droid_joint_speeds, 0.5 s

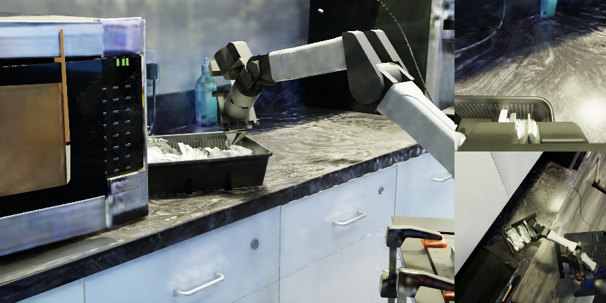R joints -37 147 134 -26 23 15, 440 483 60, 75 34 -57, 43 -90 4, 1. Camera -1020 291 387, 96 13 -23, 14 -99 0

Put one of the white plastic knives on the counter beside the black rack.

[0.00, -0.03, 0.01, -0.01, 0.01, 0.00, 1.00]
